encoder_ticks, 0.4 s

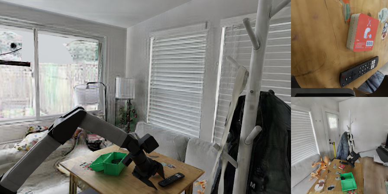R joints -16 133 102 -25 -11 -104, 565 -168 29, 58 4 -81, 81 2 59, 54. Camera -14 -719 502, 65 75 -12, 76 -65 5
1869,3561,3214,1761,1921,864,54

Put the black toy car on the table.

1867,3551,3219,1770,1925,867,55
